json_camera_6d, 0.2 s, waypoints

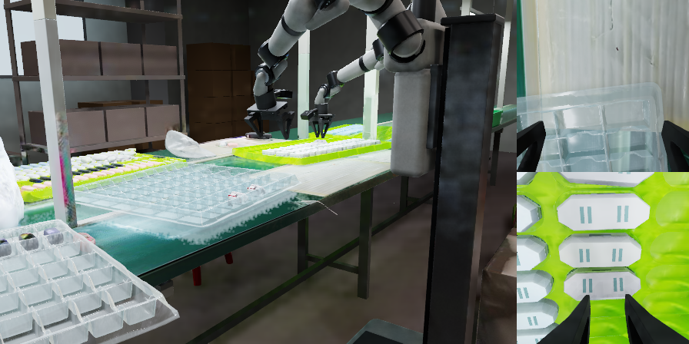R 264 -157 1946, 0 98 20, -68 -15 72, 26. L 43 -110 1331, 21 86 46, 80 12 -59, 90. Camera 304, -1 -98 -20
{"right": {"position": [0.264, -0.157, 1.946], "rotation": [-0.736, 0.137, -0.663, -0.677, -0.152, 0.720], "gripper": 0.026}, "left": {"position": [0.043, -0.110, 1.331], "rotation": [0.567, -0.493, 0.660, 0.796, 0.119, -0.594], "gripper": 0.090}}

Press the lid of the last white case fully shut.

{"right": {"position": [0.269, -0.148, 1.950], "rotation": [-0.735, 0.140, -0.664, -0.678, -0.142, 0.721], "gripper": 0.026}, "left": {"position": [0.043, -0.110, 1.331], "rotation": [0.566, -0.493, 0.661, 0.796, 0.120, -0.593], "gripper": 0.090}}
